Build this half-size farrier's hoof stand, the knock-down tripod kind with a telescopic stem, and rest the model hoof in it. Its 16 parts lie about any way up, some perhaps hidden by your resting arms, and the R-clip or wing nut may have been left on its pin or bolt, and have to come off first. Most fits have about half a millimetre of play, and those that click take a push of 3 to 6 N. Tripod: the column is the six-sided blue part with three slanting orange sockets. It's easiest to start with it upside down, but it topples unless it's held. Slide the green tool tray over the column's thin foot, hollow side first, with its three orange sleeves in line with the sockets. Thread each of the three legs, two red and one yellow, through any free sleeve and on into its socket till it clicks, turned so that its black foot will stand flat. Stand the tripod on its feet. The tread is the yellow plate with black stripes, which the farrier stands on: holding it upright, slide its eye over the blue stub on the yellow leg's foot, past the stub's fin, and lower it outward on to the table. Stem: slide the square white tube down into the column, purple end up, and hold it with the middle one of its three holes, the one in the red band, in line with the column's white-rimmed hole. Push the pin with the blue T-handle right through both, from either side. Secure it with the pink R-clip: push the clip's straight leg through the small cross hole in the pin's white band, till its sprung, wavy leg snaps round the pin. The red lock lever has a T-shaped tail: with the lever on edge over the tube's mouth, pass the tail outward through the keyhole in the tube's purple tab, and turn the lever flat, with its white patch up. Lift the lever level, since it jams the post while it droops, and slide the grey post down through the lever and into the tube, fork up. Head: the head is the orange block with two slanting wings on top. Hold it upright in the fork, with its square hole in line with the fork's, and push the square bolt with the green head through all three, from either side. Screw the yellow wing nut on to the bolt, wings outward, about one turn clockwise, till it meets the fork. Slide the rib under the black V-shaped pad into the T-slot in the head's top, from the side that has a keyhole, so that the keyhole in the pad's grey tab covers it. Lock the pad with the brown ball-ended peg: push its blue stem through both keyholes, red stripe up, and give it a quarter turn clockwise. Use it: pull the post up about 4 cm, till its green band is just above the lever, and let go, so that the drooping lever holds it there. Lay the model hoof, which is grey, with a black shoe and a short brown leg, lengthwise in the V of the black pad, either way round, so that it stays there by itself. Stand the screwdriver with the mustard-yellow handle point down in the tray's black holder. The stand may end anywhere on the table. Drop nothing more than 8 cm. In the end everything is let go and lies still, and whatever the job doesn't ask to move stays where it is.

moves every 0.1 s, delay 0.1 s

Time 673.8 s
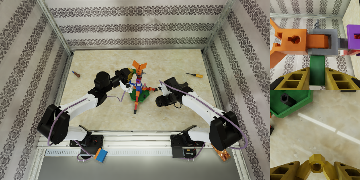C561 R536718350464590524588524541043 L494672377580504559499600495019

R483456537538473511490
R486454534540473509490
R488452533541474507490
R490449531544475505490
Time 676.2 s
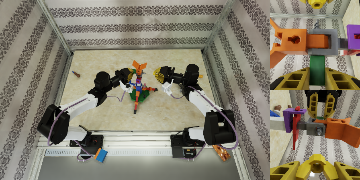C561 R525673373405503532495400496043 L494672377580504559499600495019

R481499494517492499490
R489497496513496500490
R494497499509497501490
R495498500507498501490
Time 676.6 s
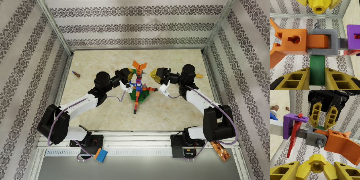C561 R521673371404502527493402482043 L494672377580504559499600495019

R496499500506498501490
R496499500505498501490
R496499500505498501490
R496498499505498501490
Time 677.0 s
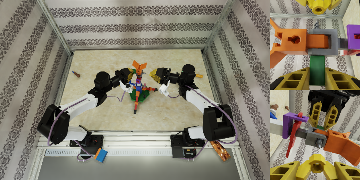C561 R521673372404501526493402481043 L494672377580504559499600495019

R497497498504498501490
R499497498503499501490
hold
hold
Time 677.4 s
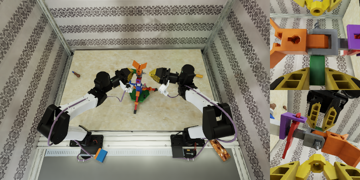C561 R520672372403499525494403476043 L494672377580504559499600495019

R500503500
R500504500
R500504500
R500503500
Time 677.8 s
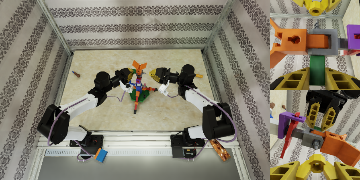C561 R520672372403499525495403475043 L494672377580504559499600495019

R500503499
R499503499499499500490
R497502498500499501490
R495501498
R493500498501498502490
R494498500
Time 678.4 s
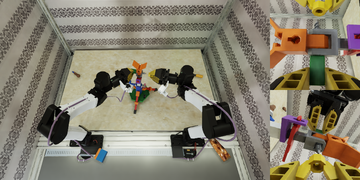C561 R519673371403499523495403476043 L494672377580504559499600495019

R495497502
R498496502
R499496503
R500497503
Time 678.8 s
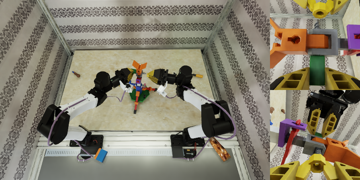C561 R517673370402498521497403476043 L494672377580504559499600495019

R500497503
R500497503
R500497503
R500497503
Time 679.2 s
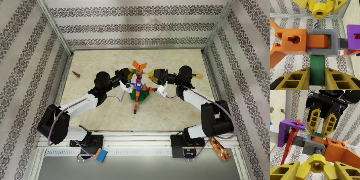C561 R517673370402498521497403475043 L494672377580504559499600495019

R500497502
R500497502
R500497502
R501497502
R500498502
R501498502
R501498502
R500498501
R500498501
R500498501
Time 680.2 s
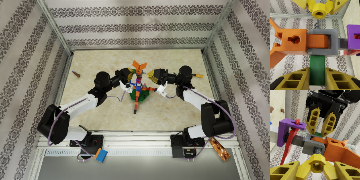C561 R517673371402498522497403476043 L494672377580504559499600495019

R500498501
R500498501
hold
hold
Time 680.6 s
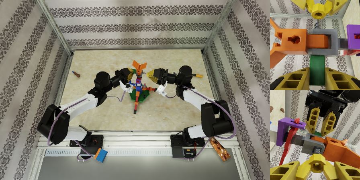C561 R517673371402497522497403475043 L494672377580504559499600495019

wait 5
R499500500500501499490
R498500501
R496500501
R495502500
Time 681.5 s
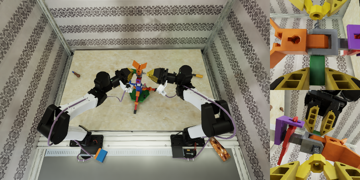C561 R517672371403497522497403474043 L494672377580504559499600495019

R495503500
R496504501499501499490
R496505502
R495505502
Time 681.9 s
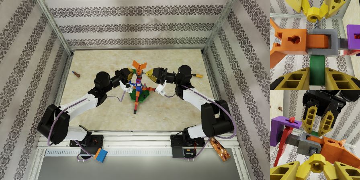C561 R515671371403497523497404474043 L494672377580504559499600495019

R494505502498502499490
R494505502
R494505501
R494505501 L502500499
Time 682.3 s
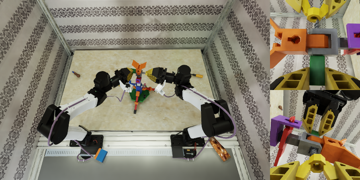C561 R515671372403496524497403474043 L493672378580504560499600495019

R495505500 L502500499
R495505500 L502500498
R495505500 L503500498
R495505500 L502500498
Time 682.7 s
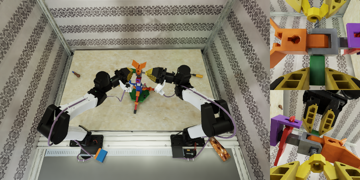C561 R515671372403496525497403474043 L493672378580504560499600495019

R495505499 L503500498
R496505498 L503500497
R496505498 L503500497
R497505497 L503500497
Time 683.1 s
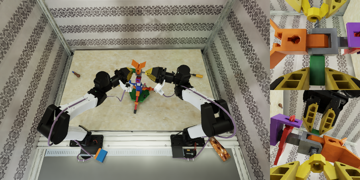C561 R514671373404496526497404474043 L492672379579503561499600495019

R497505497 L503500497
R497505497 L503500497
R497505497 L503500497
R497505497 L503500497
R497505497 L503500497
R497505497 L503500497
R497505497 L503500497
R498505497 L503500497
R499505497 L503500497
R502505496 L503500497
R505505496 L503500497
R505505496 L503500497
R508505495 L503500497
R510505495 L503500498
R511505495 L502500498
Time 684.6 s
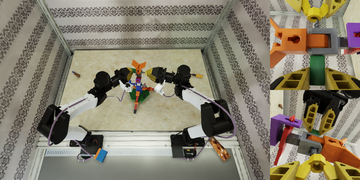C561 R515672373403497525496403474043 L493672378580503560499600495019

R511503495
R511502496 L497500503
R511501497 L497500504499497500490
R511501497 L497501504499497500490
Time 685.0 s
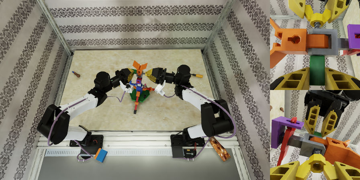C561 R515672372403498523497403476043 L494672377581503558499600496019

R511501497 L497500504499497500490
R511501497 L497500504499497500490
R511501497 L497500504499497500490
R509501497 L497500504499497500490
R506501497 L497501504499497500490
R500502496 L497501504499497500490
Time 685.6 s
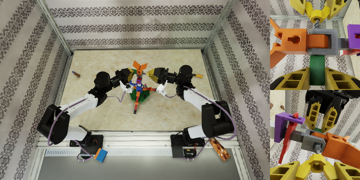C561 R517672372403498525496403475043 L494672377581503558499600496019

R499502496 L497500504499497500490
R499501497 L497500504499497500490
R499500498 L497500504499497500490
L497500504
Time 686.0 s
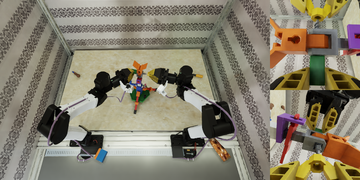C561 R518673372403498525496403476043 L494672377581503558499600495019

L497500503
L497500503
L498500502
L498500502
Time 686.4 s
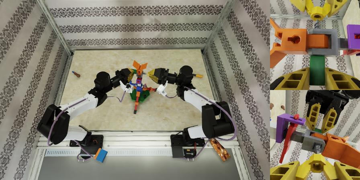C561 R518673372403498525496403476043 L494672377581504559499600495019

L498499502
L498500501
L499499501
L498499501
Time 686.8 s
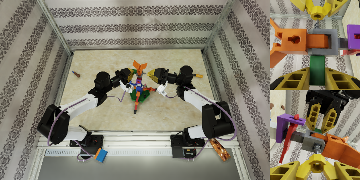C561 R518673372403498525496403476043 L494672377581504559499600494019

L499499501
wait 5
R499500500
R498500500499500499490
R497500499498500499490
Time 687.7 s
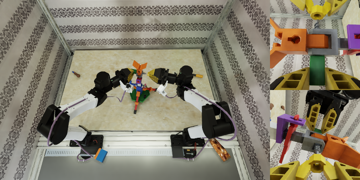C561 R518673371403498525496403476043 L494672377580504559499600494019

R496499499496500499490
R496498500497501500490
R496498501
R497498502
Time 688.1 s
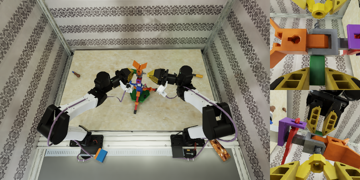C561 R517673370403499524495403478043 L494672377580504559499600494019

R498498503
R498498503
R498498503
R499498503
R499498503
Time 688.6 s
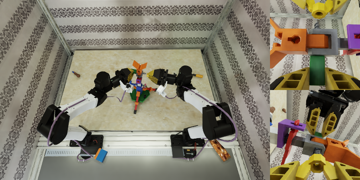C561 R517673370403499524495403478043 L494672377580504559499600494019

R500497503
R500497503
R500497502
R500497501
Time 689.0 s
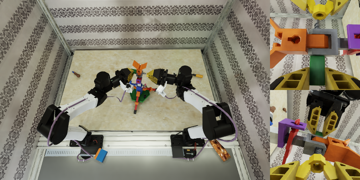C561 R517673370403500525495402479043 L494672377580504559499600494019

R500497501
R500497501
R500497501
hold
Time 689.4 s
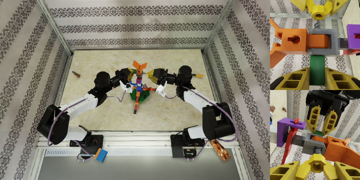C561 R517673371403499525495402479043 L494672377580504559499600494019

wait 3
R502501500
R503501500
R506501499
R508501499
R507501498
R507501498
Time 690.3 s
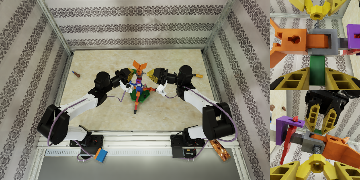C561 R517672371403499526495402479043 L494672377580504559499600494019

R505501496
R504501495
R503501494
R502501494
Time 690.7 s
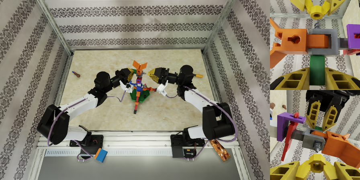C561 R518672372404499527495402479043 L494672377580504559499600494019

R502502495
R502502495
R502502495
R501503496
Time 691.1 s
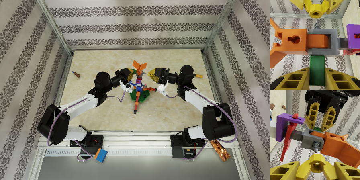C561 R519672371403499526495402478043 L494672377580504559499600494019

R501503497
R500505499
R500505499
R500504500
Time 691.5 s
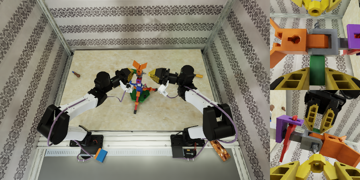C561 R519672371403499525496403478043 L494672377580504559499600494019

R500502500
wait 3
R500500501
R498500502
R496500502
R495500502
R494500503
R495500503
R495500503
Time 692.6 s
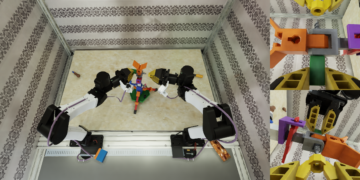C561 R519673370403499525496402479043 L494672377580504559499600494019

R496500504
R497500504
R497500504
R497500504
R498500504
